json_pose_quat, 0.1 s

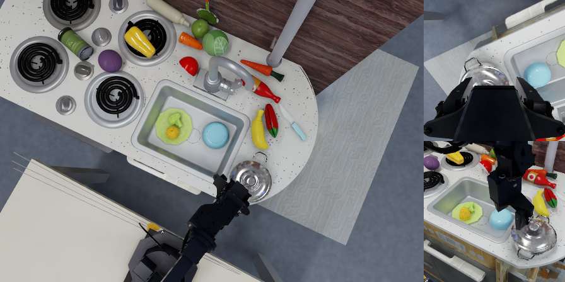R 232 -62 182, 7 -1 -100, 39 92 1, 54. Camera 243 -9 905, 10 4 -99, 43 -90 0
{"arm": {"position": [0.232, -0.062, 0.182], "rotation": [0.037, 0.200, 0.979, 0.000], "gripper": 0.054}}

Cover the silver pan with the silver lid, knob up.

{"arm": {"position": [0.201, -0.026, 0.201], "rotation": [0.077, 0.193, 0.978, 0.010], "gripper": 0.056}}
